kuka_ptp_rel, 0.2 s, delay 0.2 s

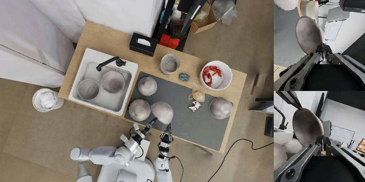R joints -60 72 6 112 -8 -5 19, 587 -114 221, 95 13 29, 2 -94 34, 6. L joints 16 -57 12 -120 -137 -36 -47, 600 -8 289, 86 -46 -21, 25 3 97, 6. Camera 649 139 1324, 8 2 -100, 29 -96 1

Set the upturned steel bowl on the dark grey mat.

R: PTP_REL {A1 0.03, A2 -0.09, A3 -0.04, A4 0.00, A5 0.06, A6 -0.05, A7 0.11}
R: GRIP(0.0)
L: PTP_REL {A1 0.02, A2 -0.02, A3 -0.12, A4 0.08, A5 -0.08, A6 0.12, A7 0.01}
L: GRIP(16.7)
